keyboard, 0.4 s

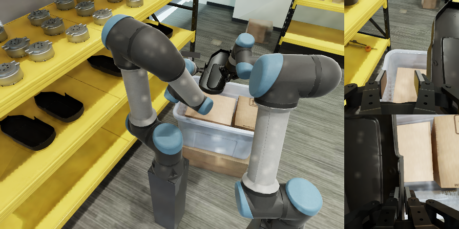R 297 810 1026, -7 96 28, 92 17 -34, 6. L 109 764 1048, 21 60 78, 97 -3 -24, 38. Camera 952, 0 73 69, 100 0 0

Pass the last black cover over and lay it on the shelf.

R> x6 L> d10 r1 s6 e1 x1
